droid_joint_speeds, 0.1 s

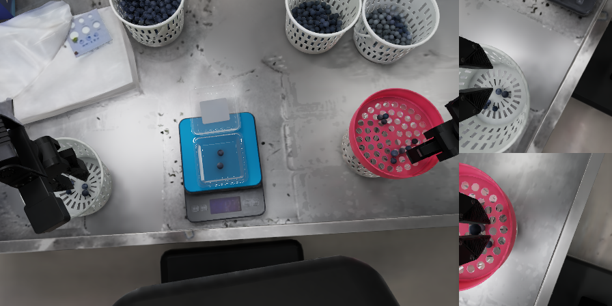R joints -61 -78 71 -108 61 -75 40, 291 -377 190, -1 0 -100, -34 94 0, 14. L joints -56 80 -80 -117 -26 -22 -66, 293 304 161, -4 -5 -100, -45 89 -2, 24. Camera 158 2 919, 21 -1 -98, -7 -100 0

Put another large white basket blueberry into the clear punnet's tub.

[0.00, 0.00, 0.00, 0.00, 0.00, 0.00, 0.00, 0.87, 0.19, -0.33, -0.23, 0.73, -0.81, -0.65, 0.75, 0.76]
